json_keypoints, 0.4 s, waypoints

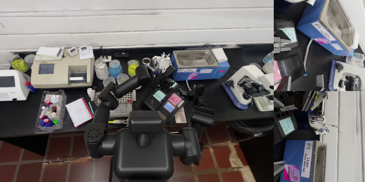R 457 -325 189, 92 26 -27, 28 -96 1, 107. L 484 -224 201, 40 -68 -61, -87 -50 -1, 11. Camera -180 44 1131, 53 -1 -85, 1 -100 2
{"right": {"points": [346.2, -356.3, 221.7, 439.6, -263.9, 187.8, 474.8, -385.5, 189.6]}, "left": {"points": [435.6, -142.0, 274.3, 470.3, -231.6, 200.9, 496.8, -216.3, 201.1]}}

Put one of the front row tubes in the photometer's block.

{"left": {"points": [435.1, -142.0, 241.0, 474.2, -228.7, 167.2, 491.5, -218.7, 167.3]}}
